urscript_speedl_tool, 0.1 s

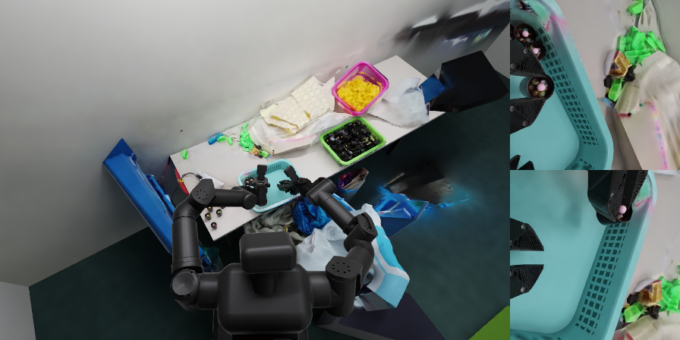R 145 1332 705, -49 74 46, 68 -1 73, 16. L 33 1286 712, 5 70 72, 100 1 -7, 26. Camera 1388, 0 86 51, 100 0 0

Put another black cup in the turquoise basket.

speedl(in_tool([0.000, 0.000, 0.000, 0.00, 0.00, 0.00]), a=5) # right
rq_move(216) # right
speedl(in_tool([-0.038, 0.006, 0.036, -0.09, -0.03, 0.02]), a=5) # left
rq_move(209) # left
